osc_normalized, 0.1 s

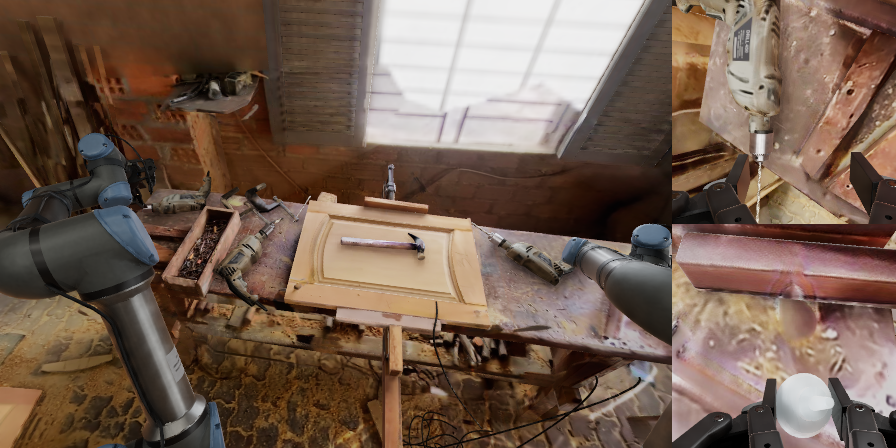R 504 -953 93, -5 -50 -86, -100 10 0, 37. L 788 638 183, 41 7 -91, -88 -26 -41, 69. Camera -111 2 995, 70 -1 -71, 2 -100 3

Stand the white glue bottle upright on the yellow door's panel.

[0.018, 0.160, 0.057, 0.002, 0.001, 0.023, 1.00, 0.000, 0.000, 0.000, 0.000, 0.000, 0.000, -0.59]
